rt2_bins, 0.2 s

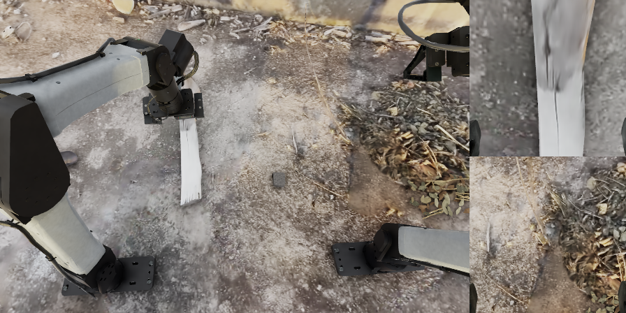R 275 -350 324, 49 1 -87, 0 -100 -1, 98. L 371 153 105, 23 2 -97, 7 -100 0, 98. Camera -22 23 617, 46 -2 -89, -6 -100 -1

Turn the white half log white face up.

0 128 128 128 128 128 128 0 129 126 126 128 129 128 0
